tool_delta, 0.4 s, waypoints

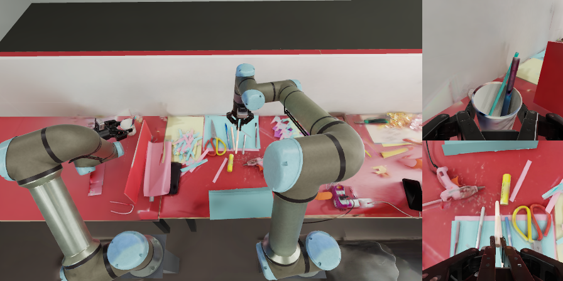R 128 900 641, -1 98 -18, -100 -1 4, 10. L -460 984 709, 67 40 62, 68 0 -73, 67. Camera 1041, -1 85 53, 100 1 0

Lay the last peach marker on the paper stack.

R441498555500500500490 L500500500500500500460
